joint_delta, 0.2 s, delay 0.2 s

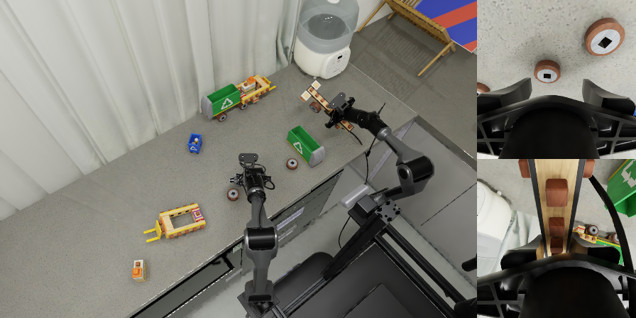R joints -14 77 -58 18 23 -41, 394 -370 197, 80 -1 -60, -16 96 -24, 31. L joints -33 104 -79 2 46 -1, 372 72 75, 35 -26 -90, 56 83 -2, 72. Camera -135 486 1302, 43 -30 -85, -58 -81 0

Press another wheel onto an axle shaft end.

R500500500500500500469 L501509494519534489501
